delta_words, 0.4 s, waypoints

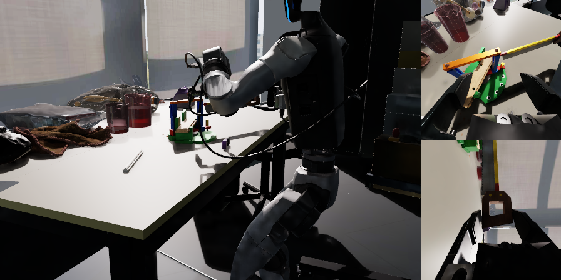R 163 213 1385, -99 0 13, 0 -100 2, 52. L -18 185 1179, -23 58 78, 96 0 29, 81. Camera 312, 0 26 97, 100 0 0

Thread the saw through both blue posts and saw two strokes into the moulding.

R left 3 near 1 tipaway 0 close 40 L right 0
